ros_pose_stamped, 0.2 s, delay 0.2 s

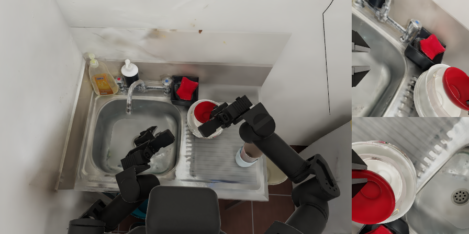R 493 -123 270, 21 22 -95, 73 61 31, 13. L 429 108 261, 73 -21 -65, -62 -61 -50, 21. Camera 43 15 1332, 39 2 -92, 6 -100 1
right_pose: {position: {x: 0.4935, y: -0.1229, z: 0.2697}, orientation: {x: 0.415, y: 0.896, z: 0.147, w: 0.051}}
right_gripper: {position: 0.0128}
left_pose: {position: {x: 0.4291, y: 0.1078, z: 0.2609}, orientation: {x: -0.798, y: 0.435, z: -0.407, w: 0.092}}
left_gripper: {position: 0.0205}

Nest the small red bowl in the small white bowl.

right_pose: {position: {x: 0.4925, y: -0.1231, z: 0.2620}, orientation: {x: 0.415, y: 0.897, z: 0.144, w: 0.048}}
right_gripper: {position: 0.0274}
left_pose: {position: {x: 0.4290, y: 0.1077, z: 0.2607}, orientation: {x: -0.798, y: 0.435, z: -0.407, w: 0.092}}
left_gripper: {position: 0.0217}
